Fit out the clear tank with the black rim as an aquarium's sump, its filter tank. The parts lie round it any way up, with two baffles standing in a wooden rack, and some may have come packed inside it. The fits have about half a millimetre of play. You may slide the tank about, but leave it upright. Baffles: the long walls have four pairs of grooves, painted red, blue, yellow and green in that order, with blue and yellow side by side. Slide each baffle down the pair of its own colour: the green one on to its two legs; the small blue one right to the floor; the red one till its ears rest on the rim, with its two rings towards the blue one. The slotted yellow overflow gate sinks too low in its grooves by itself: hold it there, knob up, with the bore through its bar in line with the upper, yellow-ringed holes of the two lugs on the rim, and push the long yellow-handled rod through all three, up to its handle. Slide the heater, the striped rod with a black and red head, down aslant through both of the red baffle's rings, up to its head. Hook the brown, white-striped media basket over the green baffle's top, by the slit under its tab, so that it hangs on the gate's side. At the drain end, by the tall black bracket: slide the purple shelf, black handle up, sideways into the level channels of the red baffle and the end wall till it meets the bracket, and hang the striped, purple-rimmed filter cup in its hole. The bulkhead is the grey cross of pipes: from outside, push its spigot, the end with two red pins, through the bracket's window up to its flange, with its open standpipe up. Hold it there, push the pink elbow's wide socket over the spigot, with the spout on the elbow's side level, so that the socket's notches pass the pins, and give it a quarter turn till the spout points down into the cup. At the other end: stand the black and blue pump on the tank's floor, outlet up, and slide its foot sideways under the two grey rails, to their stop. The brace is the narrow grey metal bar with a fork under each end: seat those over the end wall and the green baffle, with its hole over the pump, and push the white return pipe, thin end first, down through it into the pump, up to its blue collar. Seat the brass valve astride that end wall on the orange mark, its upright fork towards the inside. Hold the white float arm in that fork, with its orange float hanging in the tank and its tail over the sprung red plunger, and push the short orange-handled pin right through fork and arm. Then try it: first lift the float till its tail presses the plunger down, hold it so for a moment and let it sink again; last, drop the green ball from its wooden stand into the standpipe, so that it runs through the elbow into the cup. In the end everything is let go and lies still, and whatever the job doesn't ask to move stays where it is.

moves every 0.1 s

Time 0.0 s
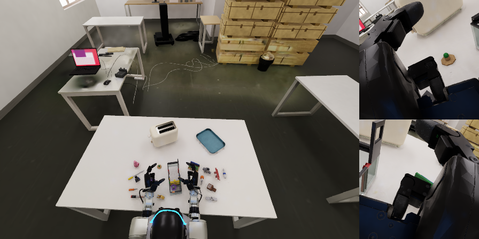C548 R507739351413491549548456576094e523749273 L466740349582500557551545427094e451751269

R505496500499499500500 L494493501499503500500
R510492500498497499500 L488487502498507501500
R522483499497494499500 L477475503497512502500
R530477499496493499500 L469467504496516502500
R543466499495489499500 L462459504495519502500
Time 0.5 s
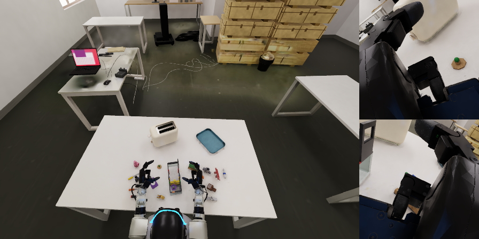C548 R514735350409497542540459582094e529748274 L459731350590506543536544418094e443749274

R551458499494487500500 L458456505494521501500
R555457498493487500500 L460459504494519500500
R552458497492487501500 L464465503494516499500
R547465498493489501500 L469474503494512499500
R540471499494491502500 L474478502496509499500
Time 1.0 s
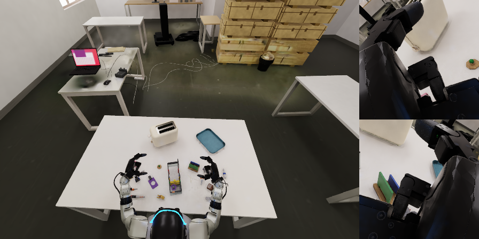C548 R534718349403504522520467592094e547740281 L445716352598512516511538408094e428739286

R531479499496494502500 L481483502498506498500
R525483499498497502500 L485487501499503498500
R519487499499498502500 L488489501499502499500
R517487499 L488488501500502500500
R513489499 L490489501
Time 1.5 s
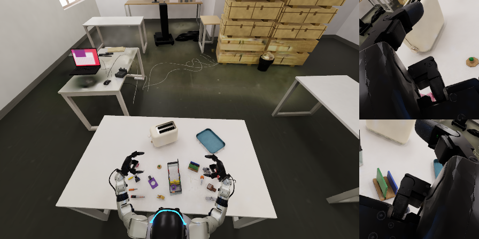C548 R541714349401504515514472595094e553734284 L442713353599512509504535406094e424735289

R509491500 L492492501
R507492500 L494493500
R507492500 L494492500
R506493500 L495492500
R506493500 L495492500
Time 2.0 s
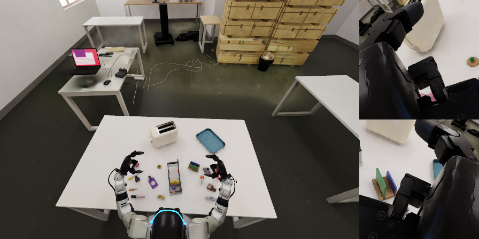C548 R542713349401503515514471595094e553734285 L441712353599511508504535406094e424734289

R505495500 L496494500
R503497500 L497497500
R502498500 L498499500
hold
hold
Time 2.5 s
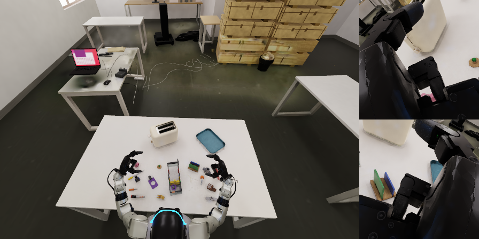C548 R543712349401502517515470594094e553734285 L440711353599511509505536407094e424734290

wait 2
L512506497505505509494
L523513494510509518494
L534522491516514529486
L541528488519516535488
L544531487520518537483
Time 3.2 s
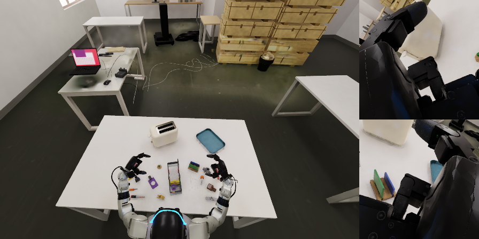C548 R543712349401502517515470594094e553734285 L451717349591542499475551417082e425734290

L546531487520518538487
L546530487520518538483
L546529486521518537487
L546529486521519537483
L546529487521519537487
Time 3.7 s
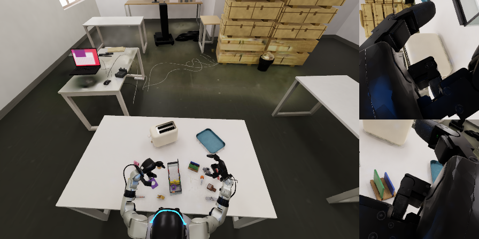C548 R543712349401502517515470594094e553734285 L471729343553585499427544447059e427734293

L545529487520518537483
L544529487520517536487
L538525489518515531486
L533522490516513527491
L525518492512510521491
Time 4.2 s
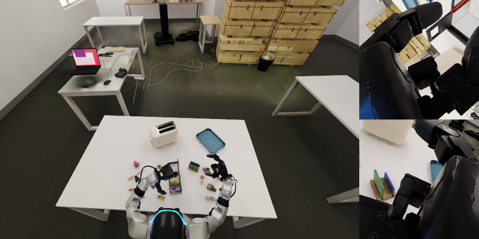C548 R543712349401502517515470594094e553734285 L487740337510598517404514478041e433734299

L520514494509508517494
L515510496507505512494
L513508497505504509500
L508504498503502505500
L504501500
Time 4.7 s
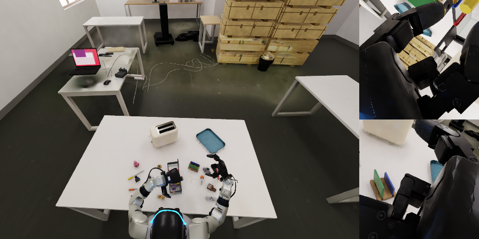C548 R543712349401502517515470594094e553734285 L492744335496597525401499486036e437733302

L502500500
L503499501
L503499501
L503499501
hold
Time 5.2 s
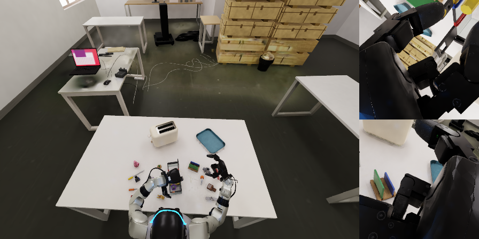C548 R543712349401502517515470594094e553734285 L492744335496597526401499486036e437734302

hold
hold
hold
hold
L500505500
L499510500
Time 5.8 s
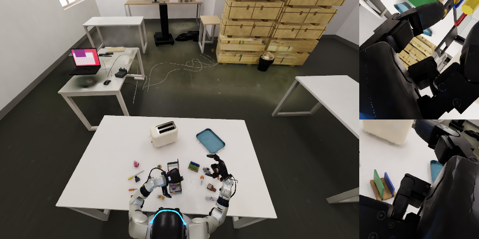C548 R543712349401502517515470594094e553734285 L493744336496597526401500485036e437734302

L499513500
L499512500
L499510500
L499510499
L499511499
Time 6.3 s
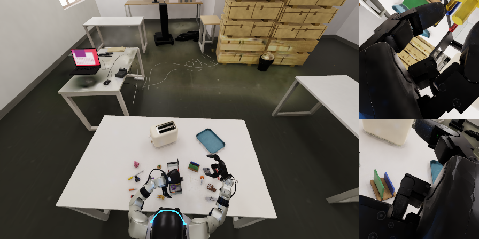C548 R543712349401502517515470594094e553734285 L492748336497596526401500485035e437735301

L499511500
L500507500
L500504499
L500503498499500500466
L500502498499500500466
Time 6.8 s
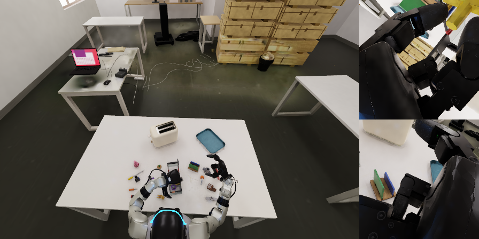C548 R543712349401502517515470594094e553734285 L492750337496596526401500485018e437736300

L500502498499500500477
L500501498500501500491
L500501498500501500491
L500501498500501500491
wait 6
L500498500
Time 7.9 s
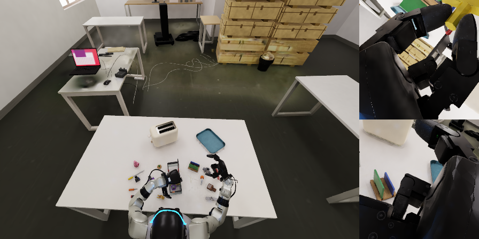C548 R543712349401502517515470594094e553734285 L492750336496596526401500485012e437736300

L500495500
L500493500
L501490501
L501484501
L501478502
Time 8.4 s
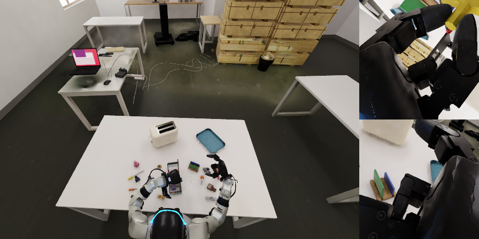C548 R543712349401502517515470594094e553734285 L492748336495597525401498486012e437735301

L501474502502499497491
L501473502501499497491
L501473503
L501473503
L500474503
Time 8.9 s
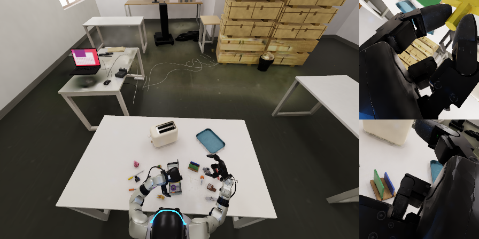C548 R543712349401502517515470594094e553734285 L492739336496597526401499487012e438732304

L500474502
L500482502
L500490503
L499495503
L500495503
